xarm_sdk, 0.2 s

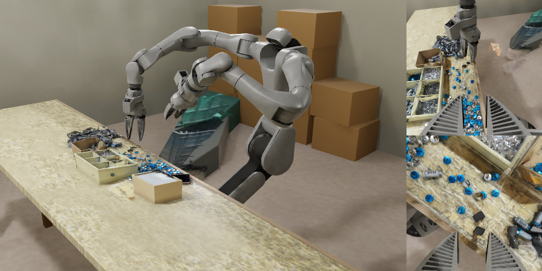R 592 -295 61, 7 2 -100, 81 -59 5, 51. L 493 22 254, 17 -71 -68, -98 -19 -6, 39. Camera 961 1686 797, -32 -88 -34, -94 34 0
right.set_servo_cartesian([592.1, -294.6, 61.2, 177.4, -3.1, 54.2])
right.set_gripper_position(359)
left.set_servo_cartesian([493.2, 21.9, 254.0, -175.3, -46.7, -82.7])
left.set_gripper_position(274)

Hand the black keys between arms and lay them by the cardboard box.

right.set_servo_cartesian([595.4, -294.9, 55.5, 178.0, -2.4, 54.7])
right.set_gripper_position(354)
left.set_servo_cartesian([497.9, 15.3, 261.1, -175.4, -46.8, -83.7])
left.set_gripper_position(286)
